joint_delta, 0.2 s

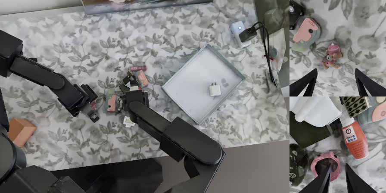R joints -66 0 107 -87 -83 -43 66, 348 86 18, 0 0 -100, 75 -66 0, 26. L joints 69 -64 -108 129 49 -23 -67, 213 242 90, -1 0 -100, -99 12 1, 70. Camera 277 -22 947, 13 11 -99, 65 -76 0

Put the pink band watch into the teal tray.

R503498500511501502498499 L500500500500500500500501
